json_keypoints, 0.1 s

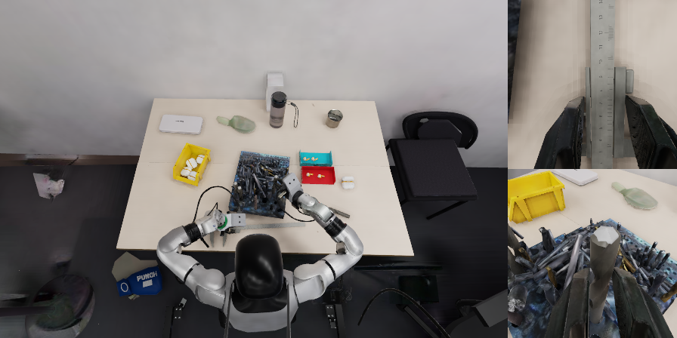R 370 -92 172, 73 58 -36, 61 -79 -2, 16. L 241 89 15, 0 -37 -93, -100 1 0, 29. Camera -29 12 1076, 45 -2 -89, -6 -100 -1
{"right": {"points": [281.9, -161.3, 214.6, 358.9, -77.8, 171.9, 380.9, -106.1, 171.2]}, "left": {"points": [241.2, 132.6, 126.3, 216.3, 89.0, 14.5, 265.6, 88.6, 14.6]}}

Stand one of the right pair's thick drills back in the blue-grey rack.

{"right": {"points": [282.1, -161.6, 208.8, 363.9, -84.4, 165.8, 376.1, -100.2, 165.4]}, "left": {"points": [241.3, 132.6, 126.3, 230.9, 88.8, 14.6, 250.9, 88.6, 14.6]}}
